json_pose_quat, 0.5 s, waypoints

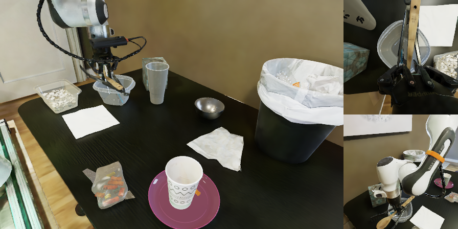R 479 348 97, -1 -13 -99, -100 9 0, 27. Camera 119 -489 498, 56 61 -56, 76 -65 5
{"arm": {"position": [0.479, 0.348, 0.097], "rotation": [0.047, 0.675, -0.735, 0.043], "gripper": 0.027}}

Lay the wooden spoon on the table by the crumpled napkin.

{"arm": {"position": [0.480, 0.348, 0.097], "rotation": [0.046, 0.674, -0.736, 0.044], "gripper": 0.000}}
